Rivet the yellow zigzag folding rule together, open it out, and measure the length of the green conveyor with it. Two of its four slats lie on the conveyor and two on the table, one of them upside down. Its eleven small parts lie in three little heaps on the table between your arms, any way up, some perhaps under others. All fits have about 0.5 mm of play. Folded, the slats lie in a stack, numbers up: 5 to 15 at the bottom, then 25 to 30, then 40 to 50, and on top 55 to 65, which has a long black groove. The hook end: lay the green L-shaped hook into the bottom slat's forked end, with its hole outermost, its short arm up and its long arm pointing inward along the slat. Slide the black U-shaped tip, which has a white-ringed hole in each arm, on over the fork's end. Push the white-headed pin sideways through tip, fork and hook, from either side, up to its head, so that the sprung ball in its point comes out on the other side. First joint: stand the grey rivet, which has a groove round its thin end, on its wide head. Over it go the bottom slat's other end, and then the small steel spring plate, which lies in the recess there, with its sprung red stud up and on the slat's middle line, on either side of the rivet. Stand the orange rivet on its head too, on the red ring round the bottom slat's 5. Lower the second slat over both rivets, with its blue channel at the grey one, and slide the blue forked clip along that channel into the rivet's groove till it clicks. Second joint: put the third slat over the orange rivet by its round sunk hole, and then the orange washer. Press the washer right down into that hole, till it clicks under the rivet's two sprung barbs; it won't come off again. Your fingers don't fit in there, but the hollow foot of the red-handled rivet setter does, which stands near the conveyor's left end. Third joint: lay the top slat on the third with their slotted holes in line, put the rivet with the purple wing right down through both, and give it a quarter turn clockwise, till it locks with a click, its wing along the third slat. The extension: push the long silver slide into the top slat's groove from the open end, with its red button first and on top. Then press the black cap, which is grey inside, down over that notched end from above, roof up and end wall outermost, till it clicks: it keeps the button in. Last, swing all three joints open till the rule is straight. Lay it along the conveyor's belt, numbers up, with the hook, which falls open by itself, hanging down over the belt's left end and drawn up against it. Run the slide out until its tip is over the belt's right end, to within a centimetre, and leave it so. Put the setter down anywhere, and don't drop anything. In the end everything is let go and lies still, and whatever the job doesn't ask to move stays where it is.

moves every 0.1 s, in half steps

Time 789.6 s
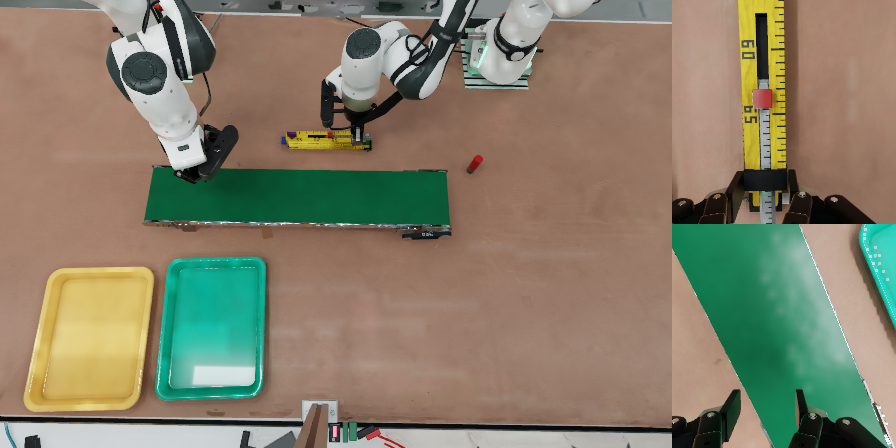C571 R425724359501600500456500410050e377597450 L517754399501600500502500600044e588607448

L500500498500502498506
hold
L502496498
L502494500
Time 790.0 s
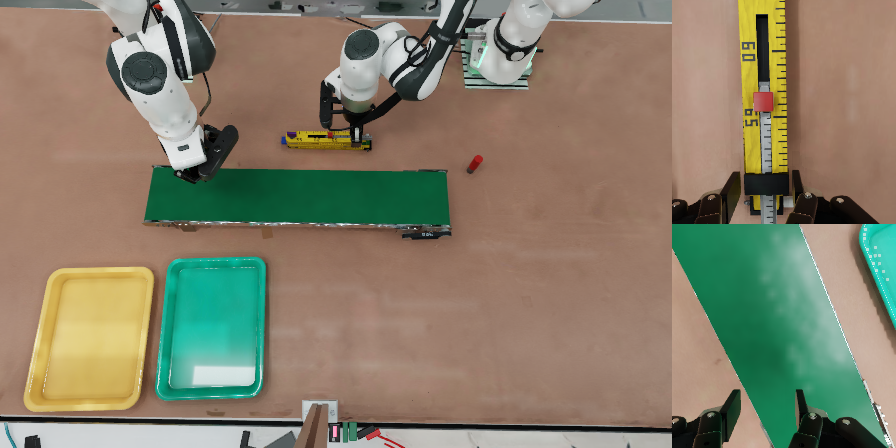C571 R425724359501600500456500410050e377597450 L516755399501600500502500600047e587608448

L504494500
L504496500
L504496500
L504496500
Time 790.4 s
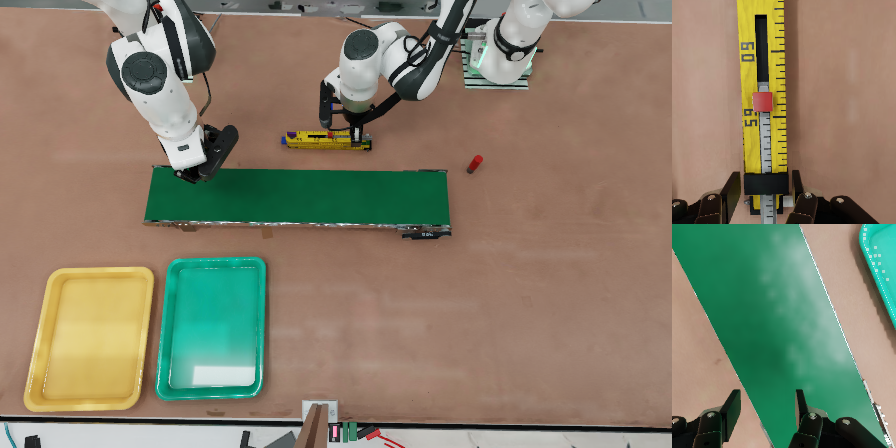C571 R425724359501600500456500410050e377597450 L516754399501600500502500600047e587608448

L504496500
L504496500
L504496498
L504496498
L504496500
L504496500
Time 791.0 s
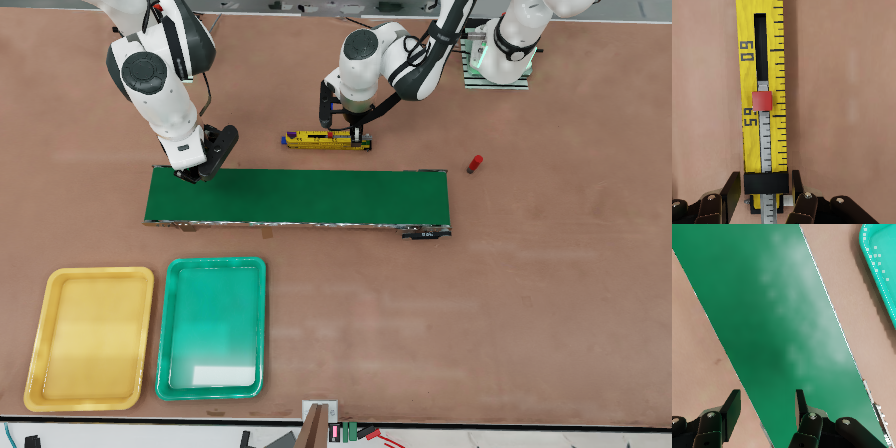C571 R425724359501600500456500410050e377597450 L517754399502600500503500600047e587608448

L502496500
L502496500
L502496500
L502496500
L502496502
L502496502
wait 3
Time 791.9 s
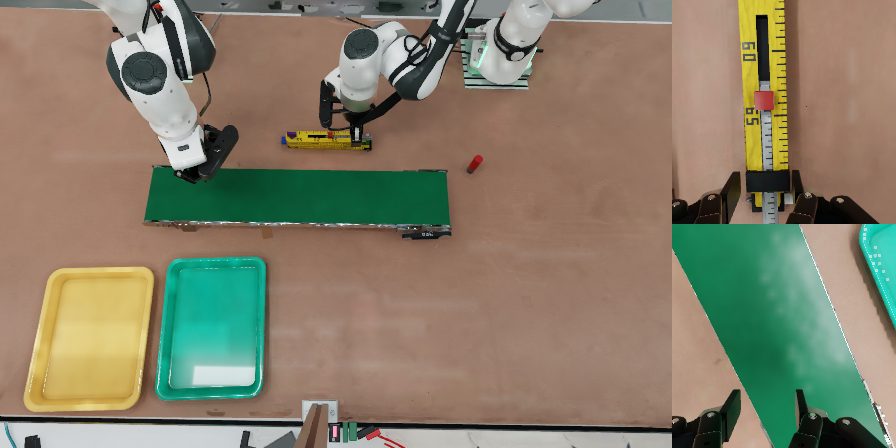C571 R425724359501600500456500410050e377597450 L517754399502600500503500600047e588607448

hold
hold
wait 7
R524506518500494500507 L498488500
R547510537498488500507 L498476500
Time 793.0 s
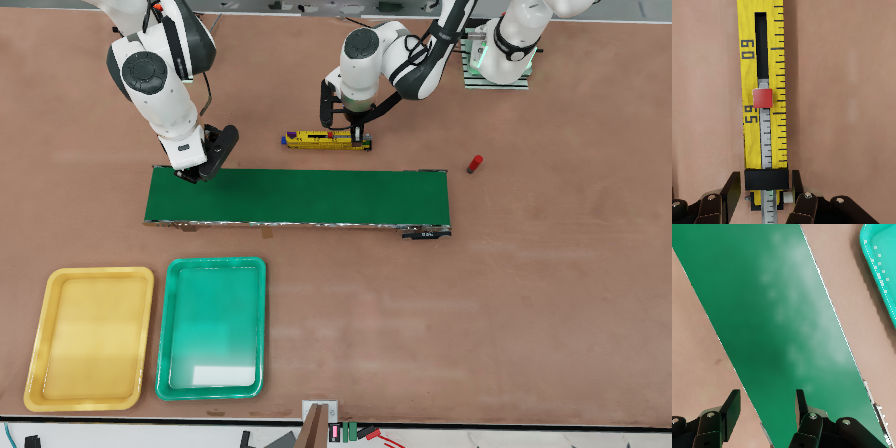C571 R426724359501600500457500410053e377597450 L517753399502600500503500600047e588607448

R569516553498484500506 L498464500
R563516551498484500500 L500466502
R563520553498486500500 L502466502
R563522551498486500500 L504468504500500502500
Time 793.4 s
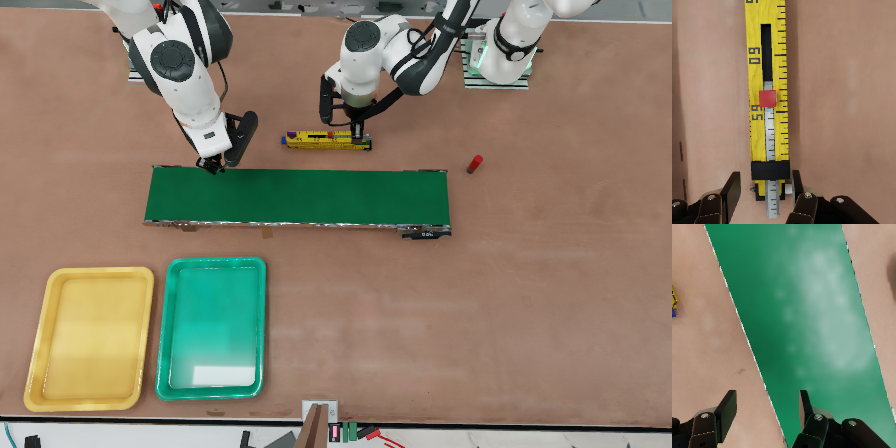C571 R436725367501600501466501406056e379597451 L517748398501600499503501600047e591605449

R569524555498486498500 L506468504
R559522545496490498500 L506474504500500504500
R563524547496490498500 L510480506500500510519
R567528549498490500500 L516484506500500516519
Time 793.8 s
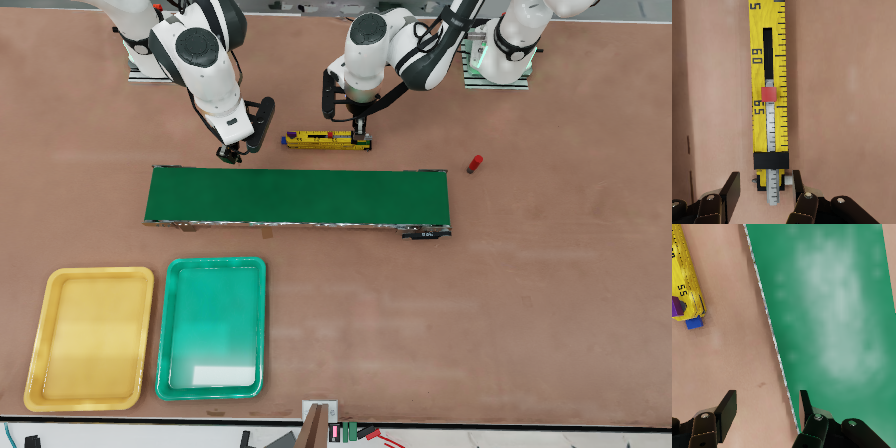C571 R445726374501600501474501404056e380597452 L518744399499600499502501600054e595603450

R575530553498488500500 L520486504500500522518
R565528543498490500500 L516490504502500520505
R567530543498490500500 L518490504502502524500
R571530541496488500500 L518492506503502530500
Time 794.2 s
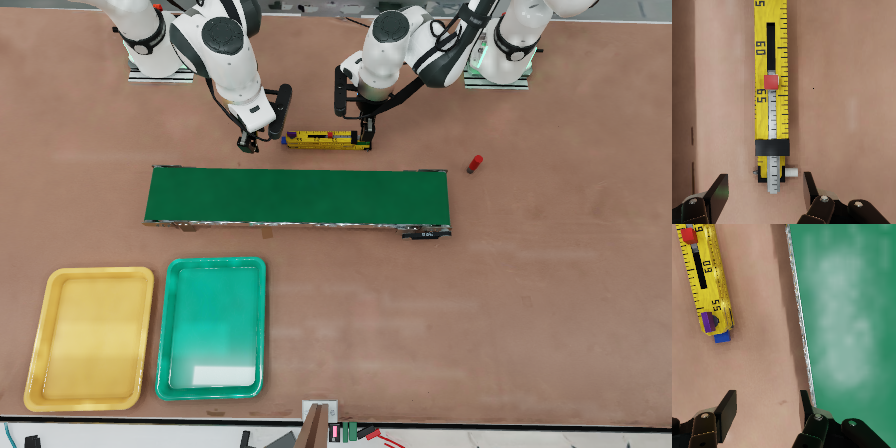C571 R454728382501600501481501402056e383597452 L521743398490599499501501600066e600600451

R579530545496488500500 L520492506503502536500
R569526535496490500500 L520494506501502528500
R571526535496490500500 L524492502499502528500
R575528535496488500500 L522490502499500530500
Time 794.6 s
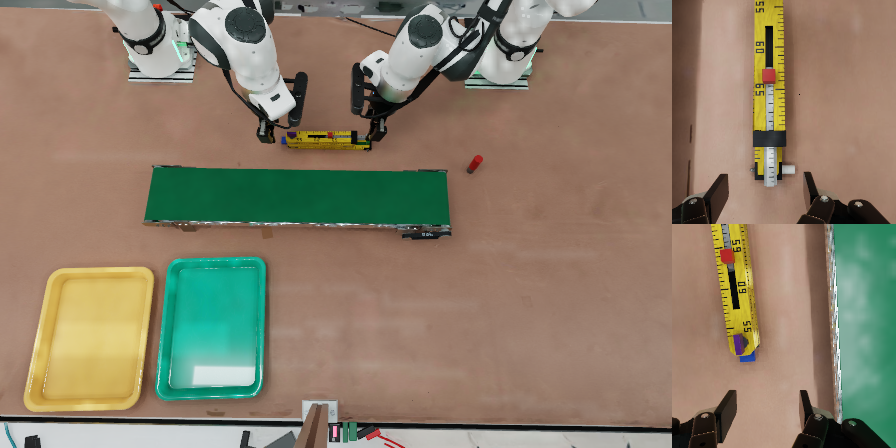C571 R463730390502600502488502401056e386598452 L525743399475597500501500600066e604598452

R583528539496486502500 L522490502499500534500
R571526531496488502500 L522492500498500526500
R571536529494488502500 L524492498497500528500
R564542523494490502500 L520490496497500530500
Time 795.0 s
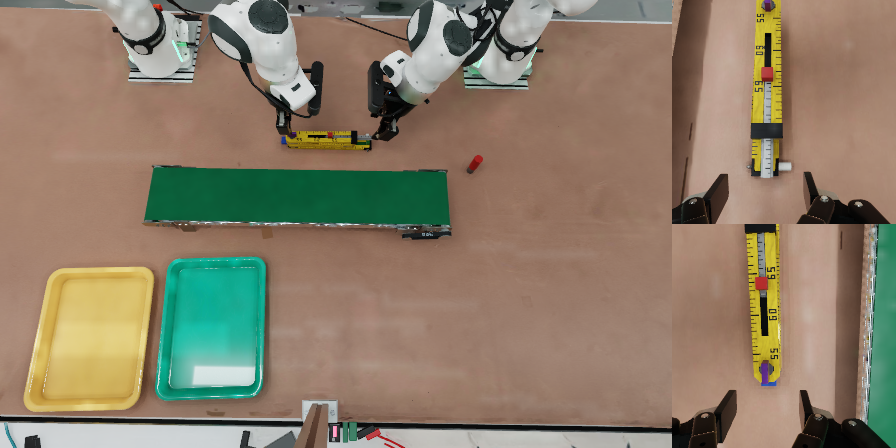C571 R472733397502600502496502400056e390600450 L528742400461592501501499600066e607597453

R560544521494490502500 L520492494497500532500
R546550511494494502500 L518498496497500530500
R534552501494496502500 L512502500499500530500
R522548494 L504500500498500526500
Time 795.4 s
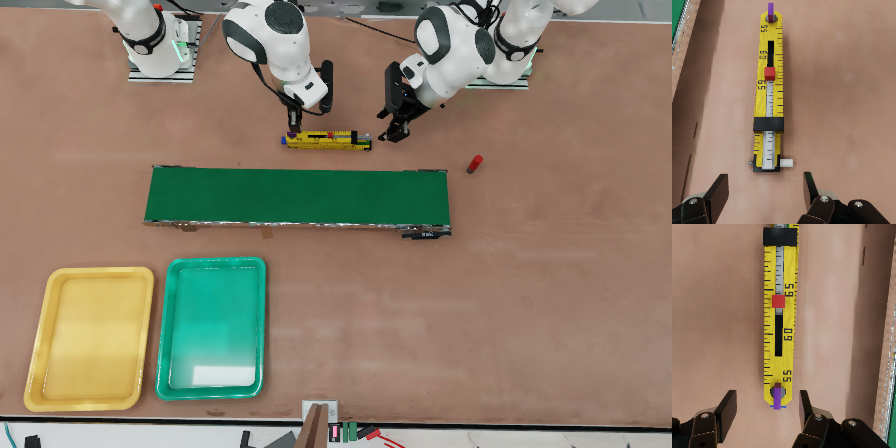C571 R477738401501600502500502400056e394602448 L532743400449586500501500600066e608597453

R518540490 L494504498498500518500
R516532490 L488508494498500512500
R514526488494502500500 L482512494500500508500
R514522488494502500500 L482516492500500506500
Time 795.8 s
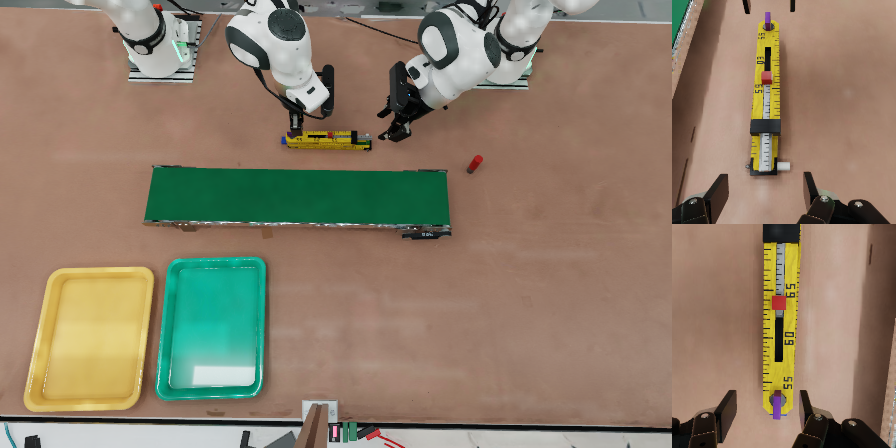C571 R478741401501600503500503400056e396603446 L532743401444583500501500600066e609597452

R512520488494502500500 L482518490
R512518488494502500500 L482524488
R512516488494502500500 L480530486
R512514490494502500500 L480530486
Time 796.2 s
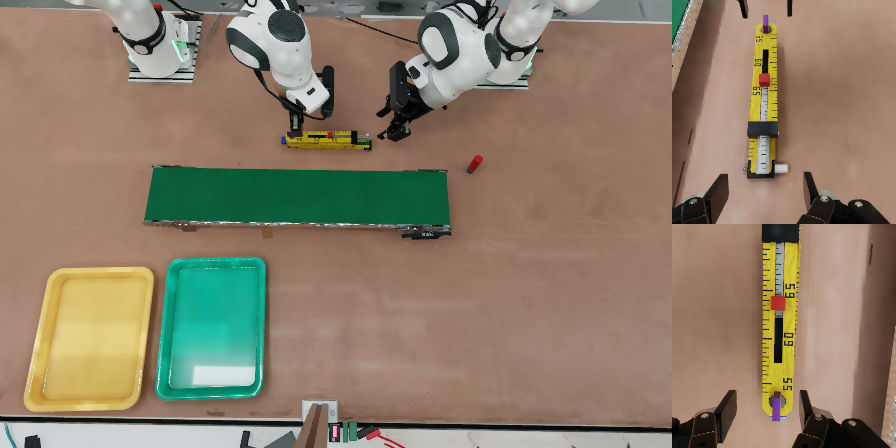C571 R478742401501600502500502400056e396603446 L531744401443582501502500600066e609597452

R512514490494502500500 L480528484
R510514492 L480524482
R508510496 L480522482
R506506498 L480520482
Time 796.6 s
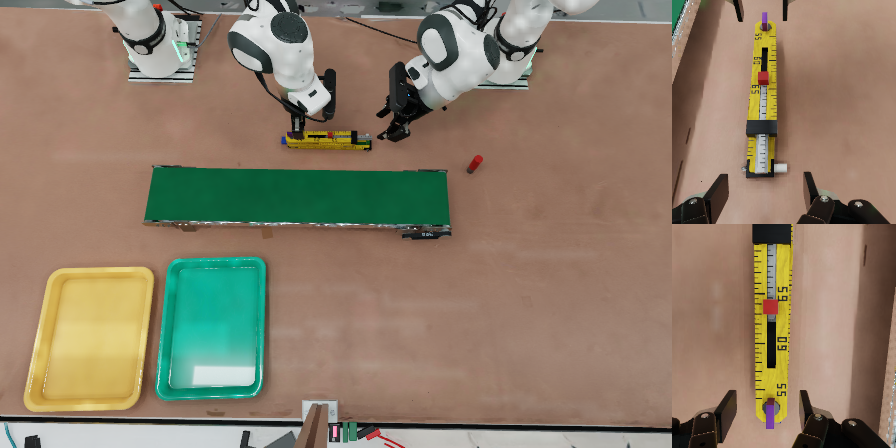C571 R479744399501600500499500400056e397604445 L531744401443582501502500600066e607598451

L480520482
L484522486
R500496502 L490522490
R498496502 L498516494
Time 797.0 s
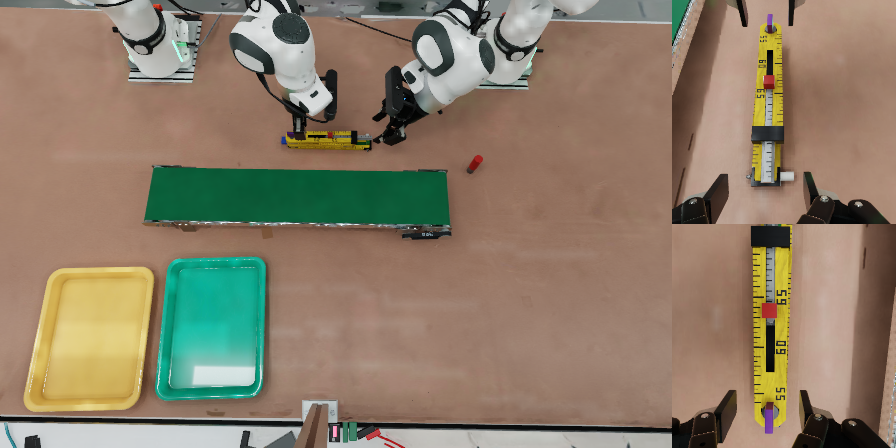C571 R480744399501600500499500400056e398605444 L529746399443582500501501600066e605599449

R496496502 L500508498
R496496502
R496496502 L502492502
R496496502 L502490504
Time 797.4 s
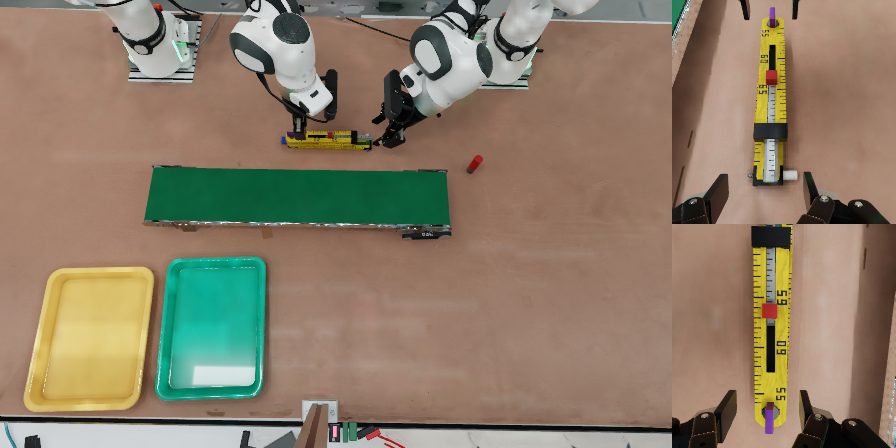C571 R480744399501600500499500400056e398605444 L529748399443582500501500600066e603600448

R496496502 L502490504
R496496502 L502490504
R496496502 L502490506
R496496502 L502490504
R496496502 L502490504
R496496502 L502490504
R496496502 L504492504
R496498502 L506496506
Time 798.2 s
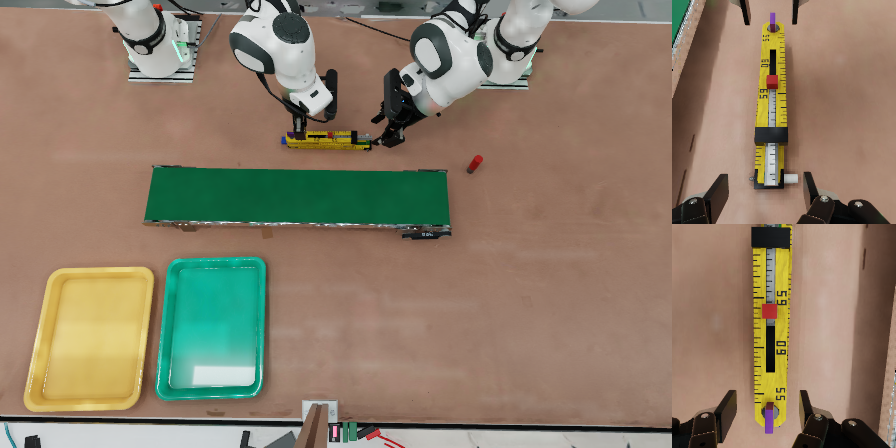C571 R480744399501600500499500400056e398605444 L528747399443582500501501600066e603599449

R496498502 L508500506
R496500502 L506502506
R496500502 L504502504
R494500502
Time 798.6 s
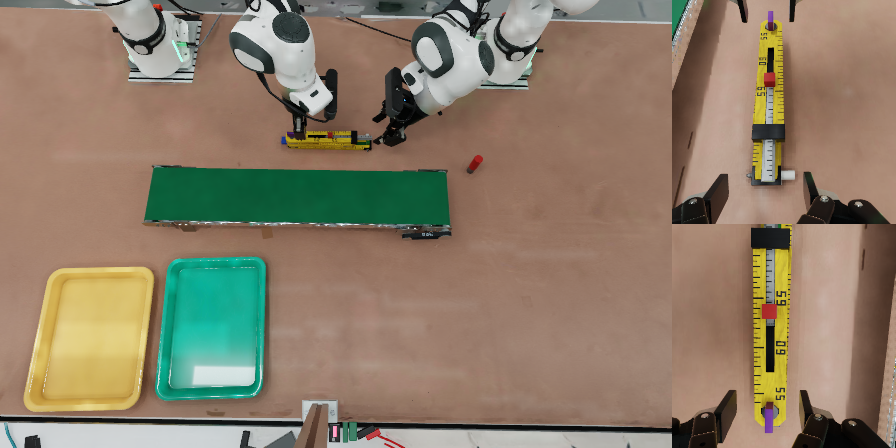C571 R480743399501600500499500400056e398604444 L529747399443582500501501600066e604599449

R496500502
hold
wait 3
R500508500 L490512498
R500518500 L482522496
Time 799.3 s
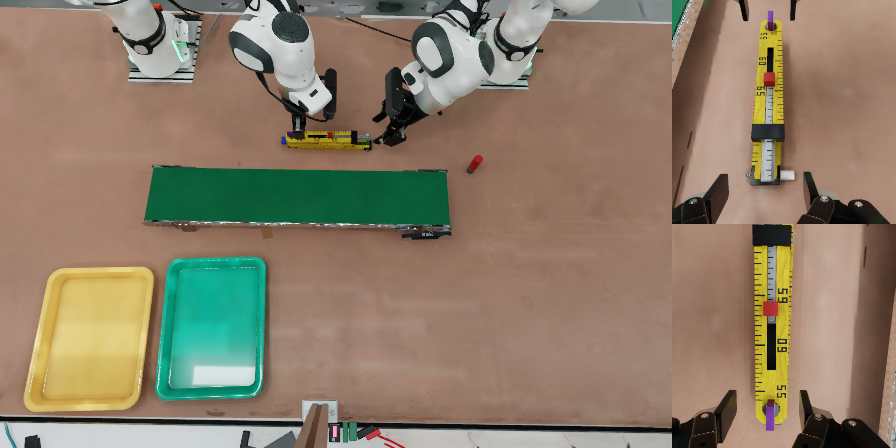C571 R479743399501600500499500400056e398604444 L529747400443582500501500600066e604599449

R500526500 L476534496
R504532498 L470546493498502500500
R508538496 L464556489
R512540494 L462564485
